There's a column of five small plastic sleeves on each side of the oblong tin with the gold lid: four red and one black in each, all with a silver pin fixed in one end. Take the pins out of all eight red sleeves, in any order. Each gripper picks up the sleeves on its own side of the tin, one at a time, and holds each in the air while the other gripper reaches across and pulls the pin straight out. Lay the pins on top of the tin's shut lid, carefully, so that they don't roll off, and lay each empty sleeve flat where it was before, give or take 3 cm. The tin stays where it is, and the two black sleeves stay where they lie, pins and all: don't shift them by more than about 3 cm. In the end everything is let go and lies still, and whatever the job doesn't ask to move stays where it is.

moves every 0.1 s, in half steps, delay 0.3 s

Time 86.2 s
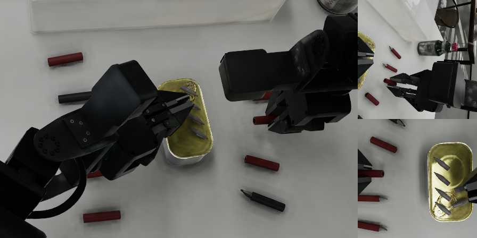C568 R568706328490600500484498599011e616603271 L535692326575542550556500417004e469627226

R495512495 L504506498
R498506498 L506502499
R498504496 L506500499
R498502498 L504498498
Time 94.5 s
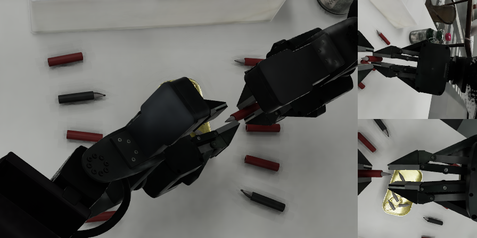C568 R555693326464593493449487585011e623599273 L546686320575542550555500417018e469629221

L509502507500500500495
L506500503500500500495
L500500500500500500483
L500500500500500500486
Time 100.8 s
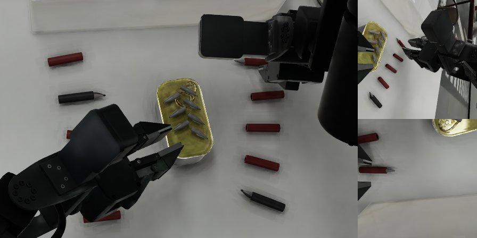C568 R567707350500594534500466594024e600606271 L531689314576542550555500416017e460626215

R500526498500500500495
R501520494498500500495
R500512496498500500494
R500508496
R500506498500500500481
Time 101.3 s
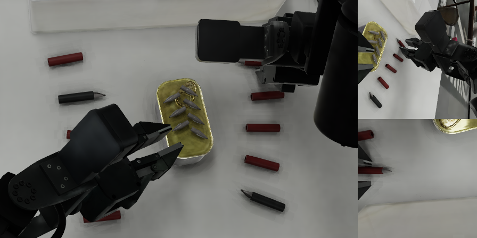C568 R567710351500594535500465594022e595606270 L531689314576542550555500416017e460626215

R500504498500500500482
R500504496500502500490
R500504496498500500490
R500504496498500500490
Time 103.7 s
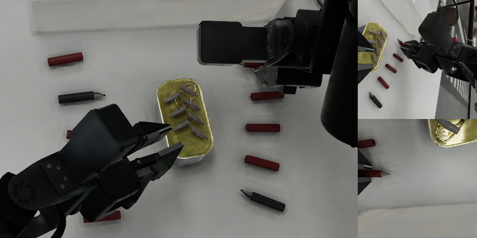C568 R566707348496595530496470595011e603606271 L531689314576542550555500416017e460626215

R465454425483458520490 L562484522
R472472434482460518490 L564482524
R478480453484462516490 L556484521
R489488474488472513490 L537492515
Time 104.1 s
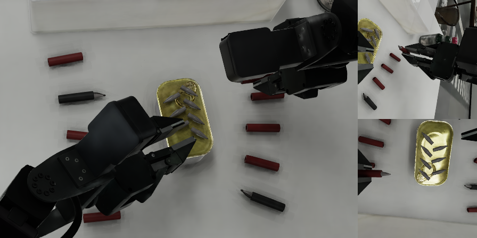C568 R560696336477596513472480594011e620602272 L536688316575543550556500417017e463627217

R495492487491480509490 L523496507
R496494498496490503490 L510500501
R496494503 L506500501
R496494503 L504500500
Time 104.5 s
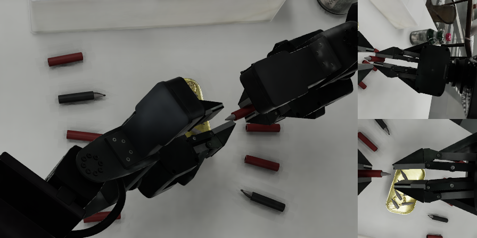C568 R556694326465594495452487587011e624600272 L545686320576542550555500417017e467628221

R496494503 L504500498
R496494503 L504502498
R496496503 L504502498
R498496502
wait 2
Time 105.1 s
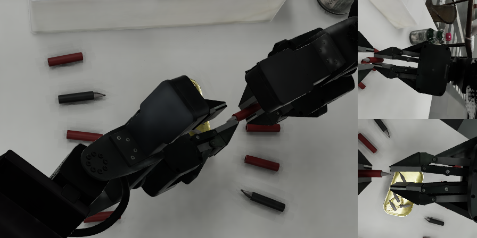C568 R556693326465593493450488586011e623600272 L546686320576542550555500417017e468628221

hold
hold
L507504505
L515508508
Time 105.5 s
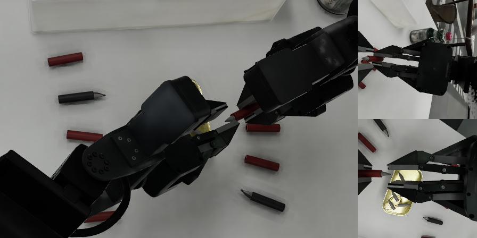C568 R555693326464593493449487585011e623599272 L546686320576543550555500416017e468628222

L517506508
L513506508
L507502507500500500496
L503502504
L502500502500500500484
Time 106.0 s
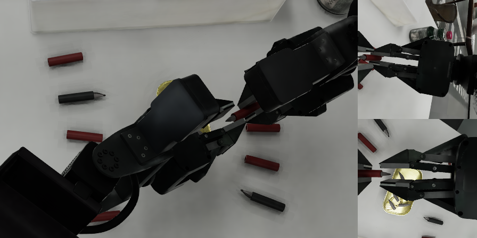C568 R555693326464593493449487585011e623599272 L549687321576543550555500416017e471629223

L500500500500500500486
L500500500500500498494
hold
hold
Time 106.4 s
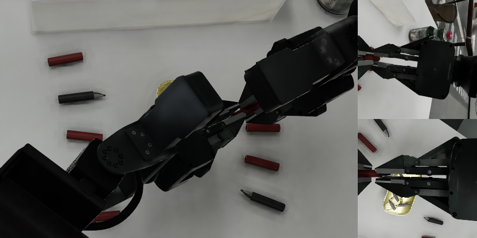C568 R555693326464593493449487585011e623599272 L550687322576543550555500416005e472629224

hold
L495498495
L491496493
L481492488
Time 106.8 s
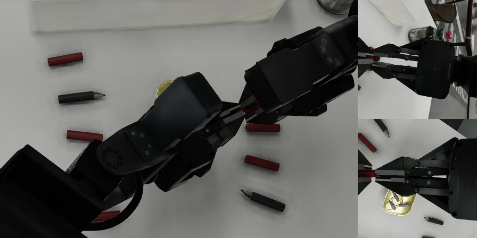C568 R556693326465593493449487585011e623599272 L550687322576542550555500416003e472629224

L474490483
L481492488
L492498497
hold
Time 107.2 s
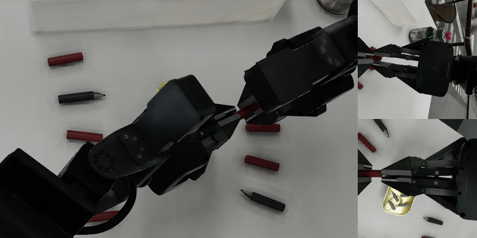C568 R555693326464593493449487585011e623599272 L547686320576542550555500416003e470629222

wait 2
R505504513504508497490 L488500499
R511506528509516493490 L478502495
R519510545511524489490 L467512492
R527516560514530488490 L461520491
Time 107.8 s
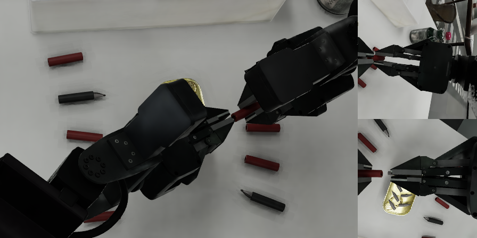C568 R556693327465593494450487586011e623599272 L546686319576542550555500416003e467628221

R526528566516532486490 L465532492
R524538565516532486490 L474534495
R518544551516532486490 L488530497
R513546540516534486490 L494526499
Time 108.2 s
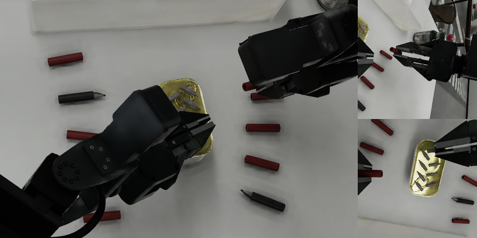C568 R561695336472596507464483592011e622600272 L541687318576541550554500416003e465628220

R504546519514532488490 L500518500
R499544508512530487490 L500516498
R496536500509522489490 L502510498
R492528497507516493490 L502508498
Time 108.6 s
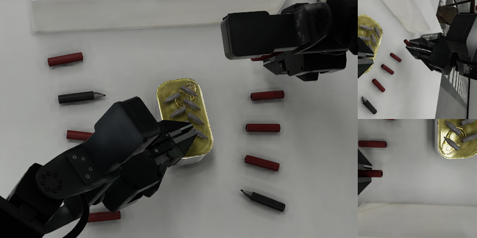C568 R567704350489596527488472595011e609604272 L537694318576542550555500417003e467628220

R495520495502508496490 L504502498
R495514495
R496506498
R496502498
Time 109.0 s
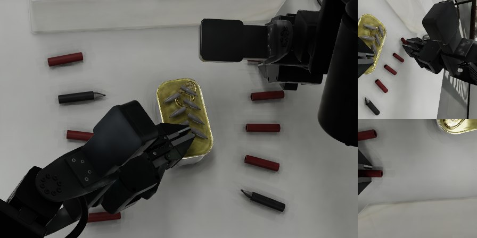C568 R567710351500594535499465594011e596606270 L537696318576542550555500417003e468628221

R494500497
R494500497
R496502498
hold
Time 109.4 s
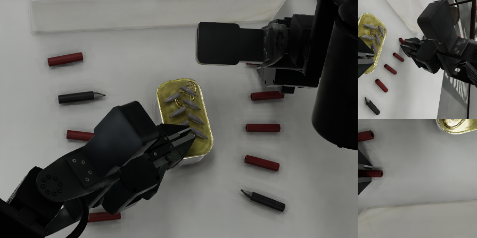C568 R567711351501594534500466594011e593607270 L537696317576542550555500417003e468629221

hold
hold
hold
R498500500500500502514 L500500500500500500514
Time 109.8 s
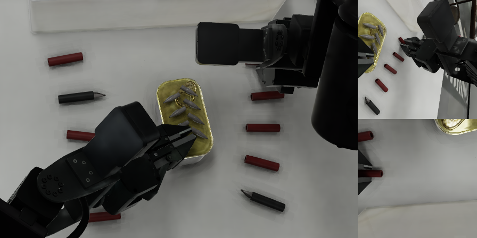C568 R567711351501594534500466594011e593607270 L537696317576542550555500416003e468629221

R498498500500500502514 L500498500500500500510
R500496500500500500512 L500496500500500500507
R504492500 L498494500
R502482500 L496484500
R502472502 L496474500
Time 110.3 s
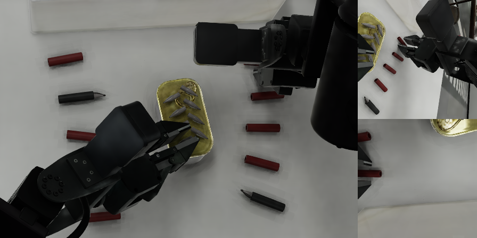C568 R566711350500594534500466594021e594607270 L537695317576542550555500416012e468629221

R504460498501506510516 L486460498498496504519
R505448495501512522516 L474452497495492505519
R521438472500518534527 L441446487495490507531
R530432453501522540519 L412450479493488507522
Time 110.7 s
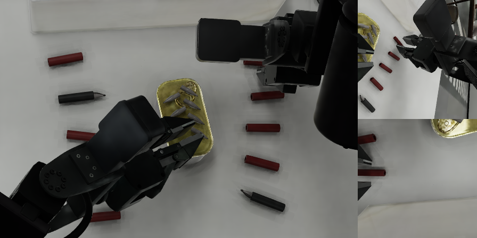C568 R566707350499594534501466594027e602607270 L537691317576543550555500416015e465628219

R542438439501524542528 L392464475493488509532
R545446431499524542519 L390474475493488511523
R551456426499524542528 L387486472491488511532
R552460424501524542519 L387488472493488509522
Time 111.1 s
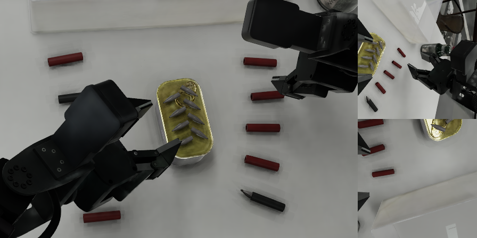C568 R569695344481591536522468592058e625608263 L525681315570548553561499421050e453623212

R554466418499524540528 L385494472493488511532
R555468416499524540519 L385496472491488511522
R557472416499522538512 L384498474491488511514
R559478412498520536500 L384500474493488509500e466456466
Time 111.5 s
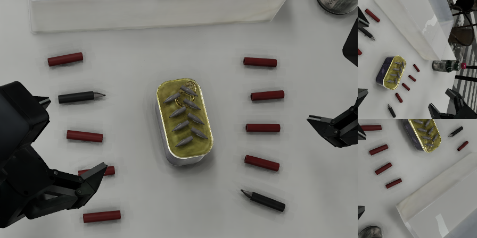C568 R577684330459581541547480586090e647609244 L502677310562555556567499426087e440614204

R547486431497516528500 L414500477493490507500e479468471
R532496450496512518500 L442502483495492505500
R513498473499506510500 L473502491
R507500489 L488500497
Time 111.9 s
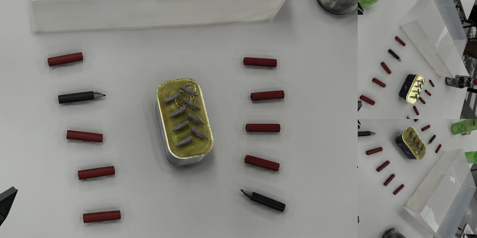C568 R587677315445567549563495577106e661603224 L481677305554562557573500432105e432605198

L496500500
L496500502
L496500502
L496500502
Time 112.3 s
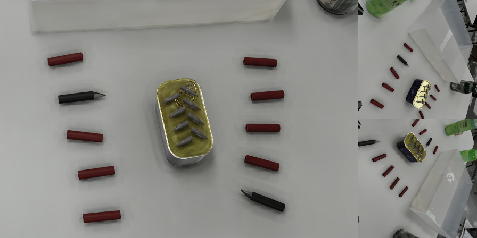C568 R590677310442564551566501575106e664600218 L476677303551564557575500433105e431602196

hold
hold
hold
hold
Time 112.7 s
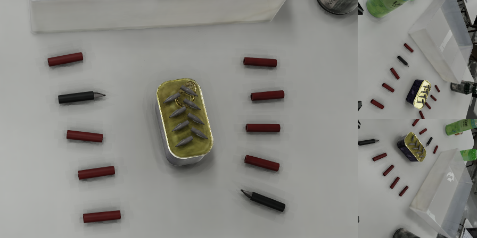C568 R590677310443564551566500575106e664600218 L475677303551564558575500434105e431602196

hold
hold
hold
hold
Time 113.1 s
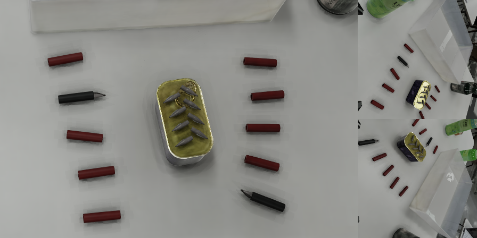C568 R590677310442564551566500575106e664600219 L475677303551564558575500434105e431602196

hold
hold
hold
hold
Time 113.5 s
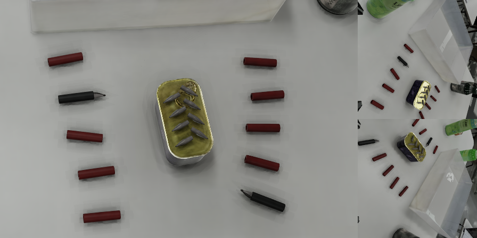C568 R590677310442564551566500575106e664600219 L475677303551564558575500434105e431602196

done
